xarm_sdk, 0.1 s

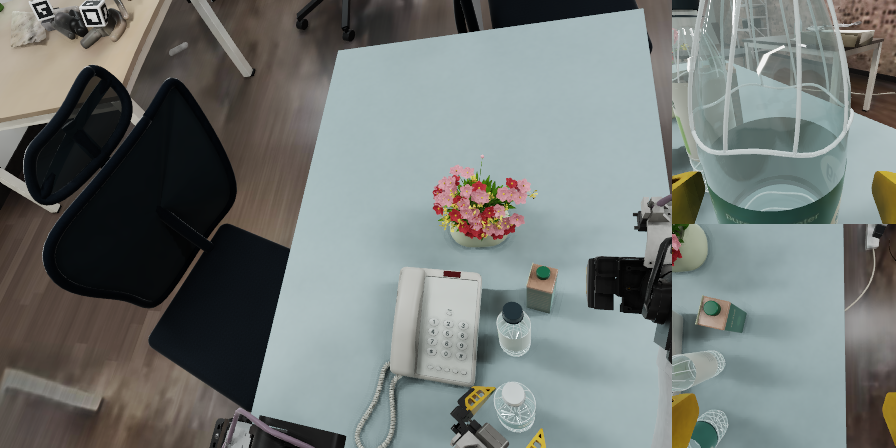R 269 -345 318, 47 2 -88, 1 -100 -2, 94. L 117 -181 103, 81 -59 0, -59 -81 -1, 84. Camera 3 -203 974, 43 37 -82, 18 -93 -33
right.set_servo_cartesian([268.5, -345.2, 318.3, -178.9, -28.1, -0.2])
right.set_gripper_position(850)
left.set_servo_cartesian([117.3, -181.1, 103.4, -96.2, -89.6, -119.9])
left.set_gripper_position(764)

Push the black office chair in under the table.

right.set_servo_cartesian([268.5, -345.2, 318.3, -178.9, -28.3, -0.1])
left.set_servo_cartesian([91.0, -149.1, 126.9, -197.7, -89.6, -18.2])
left.set_gripper_position(770)
